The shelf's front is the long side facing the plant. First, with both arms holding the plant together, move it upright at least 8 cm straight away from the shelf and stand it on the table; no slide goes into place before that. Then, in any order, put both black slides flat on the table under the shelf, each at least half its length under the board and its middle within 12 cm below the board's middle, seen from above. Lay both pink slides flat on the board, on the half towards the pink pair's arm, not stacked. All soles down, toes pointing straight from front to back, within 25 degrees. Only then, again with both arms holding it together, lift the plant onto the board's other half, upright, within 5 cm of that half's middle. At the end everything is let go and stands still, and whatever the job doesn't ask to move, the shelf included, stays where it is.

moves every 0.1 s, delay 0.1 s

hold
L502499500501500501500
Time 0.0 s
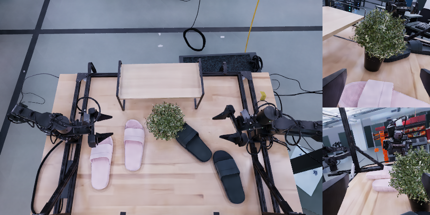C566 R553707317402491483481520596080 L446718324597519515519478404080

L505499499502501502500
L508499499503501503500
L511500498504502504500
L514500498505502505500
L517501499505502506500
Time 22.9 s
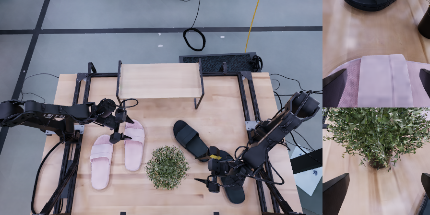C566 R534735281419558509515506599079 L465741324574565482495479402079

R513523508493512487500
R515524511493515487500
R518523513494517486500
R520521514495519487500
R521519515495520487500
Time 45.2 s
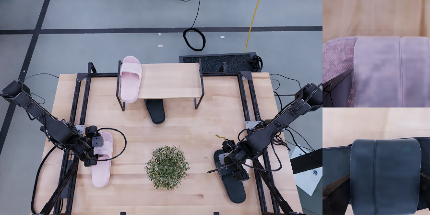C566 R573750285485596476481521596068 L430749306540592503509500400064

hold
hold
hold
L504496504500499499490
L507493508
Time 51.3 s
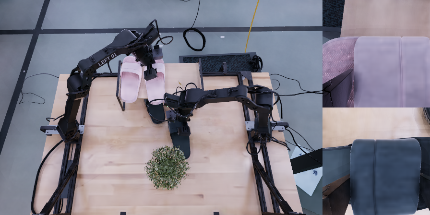C566 R518750331481596478491521597067 L493714390540592504511499401064

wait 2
R500504499 L497503501
R500507498500499500490 L495505501
R501509498 L495508501
R501507499 L496507501
R500504500 L497506500
L497505500
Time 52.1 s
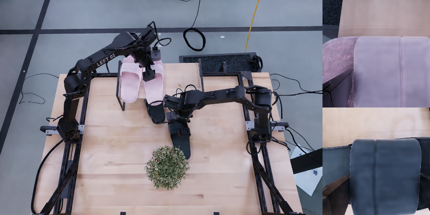C566 R519753331482596478490521597067 L491717391540592503511499401064

L498502500
hold
R500500501500500500514 L500500500500500499517
R500500500500500500513 L500500500500500499517
R500500500500500500511 L500500500500500500515
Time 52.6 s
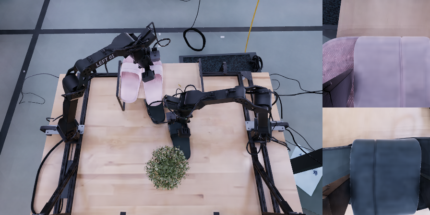C566 R519753331482596477490521597077 L490718391541591503511499401077

hold
hold
hold
hold
R501495501 L499495499
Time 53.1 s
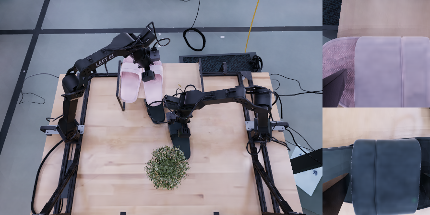C566 R519753331482596477490521597079 L490718391541591503511499401079

R501490502 L498491499
R501483503 L498485500
R501479504 L497482500
R502478505500500500460 L496480500
R502478504500500500460 L496481499
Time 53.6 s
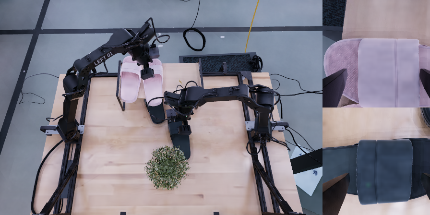C566 R519746332482596477490521597073 L489711390541591503511499401079

R501487502500500500460 L498488500
R500495501500500500460 L499496500
R500500500500500500471 L500501500
R500500500500500500487
hold
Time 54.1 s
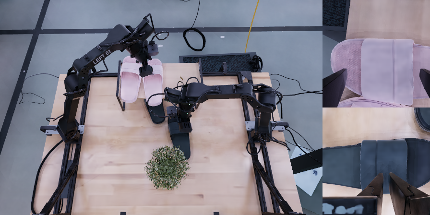C566 R519742333482596477490521597002 L489708391540591503511499401079

hold
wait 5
R500500496502500501500
R501499486507500503500
R503498473513500506500
R505495463517502510500
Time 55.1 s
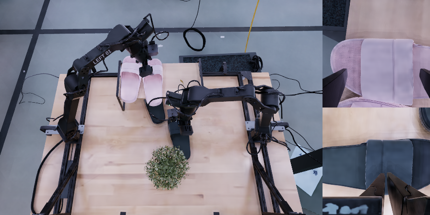C566 R520742329479596483489515598002 L489708390541591503511499401079

R508491458517503515500
R511488457515505520500
R514486459511506523500
R515485465506506522500
R514487475503505518500
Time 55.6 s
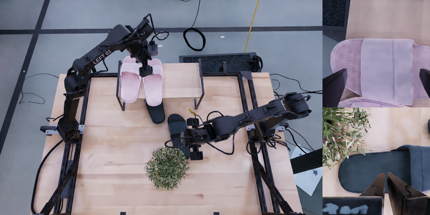C566 R525736307448585510497486599002 L489708390541591503511499401079

R509491485501503512500
R504497494500501505500
hold
hold
hold
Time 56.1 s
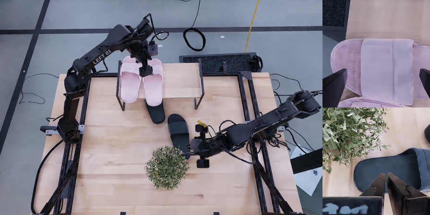C566 R528733304440579512501485599002 L489708390541591503511499401079

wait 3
R498504497501501501500
R493514488504504503500
R489526477507507506500
R490533469509509510500
R495534467508509513500
R500528470507507513500
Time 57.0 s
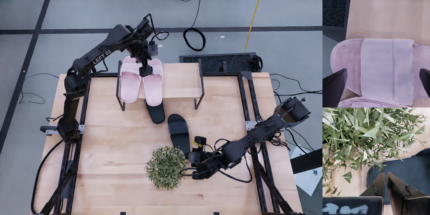C566 R524745293432568527513474596002 L489708390541591503511499401079

R502518480504504509500
R501507492502501504500
R500502498
hold
hold
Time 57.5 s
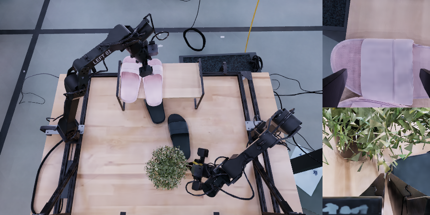C566 R524750288428561532518472594002 L489708390541591503511499401079

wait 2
R500505502
R499511503
R499513503
R499513503
R499514504
